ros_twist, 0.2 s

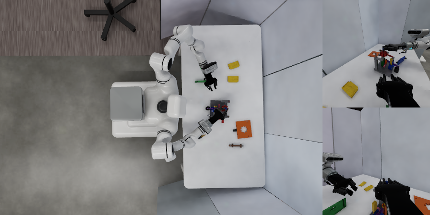R 414 -13 159, 77 63 1, 63 -77 0, 13. L 348 132 102, 40 -79 -47, -89 -46 0, 19. Camera -17 -50 2007, 0 3 -100, 100 -2 0

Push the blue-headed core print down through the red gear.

right_twist: {linear: {x: 0.000, y: 0.000, z: -0.016}, angular: {x: 0.00, y: 0.00, z: 0.00}}
right_gripper: {position: 0.000}
left_twist: {linear: {x: 0.000, y: 0.000, z: 0.000}, angular: {x: 0.00, y: 0.00, z: 0.00}}
left_gripper: {position: 0.019}
